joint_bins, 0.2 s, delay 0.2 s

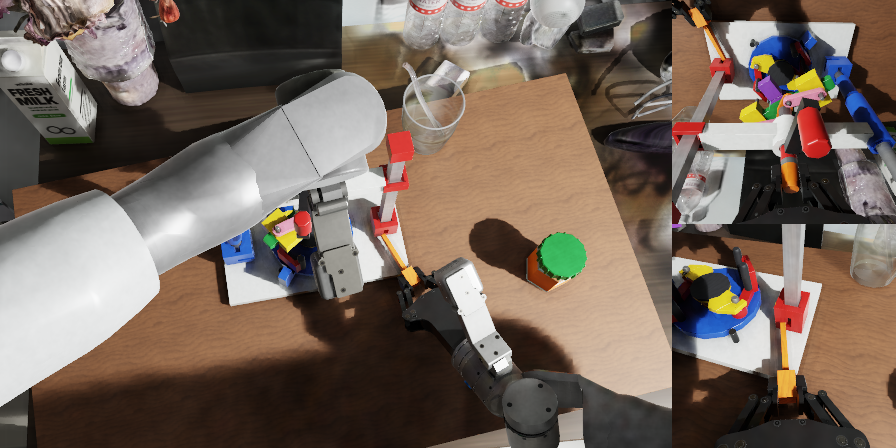R joints 24 57 -86 -113 57 -9 -45, 381 -135 91, 83 26 -49, 30 -96 -1, 16. L joints -120 5 123 -82 -12 -18 -62, 476 -19 304, 27 2 -96, -3 100 2, 16. Camera 169 19 1042, 31 -7 -95, -23 -97 0

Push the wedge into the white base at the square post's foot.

128 125 128 128 127 129 122 2 128 128 128 128 128 128 128 16
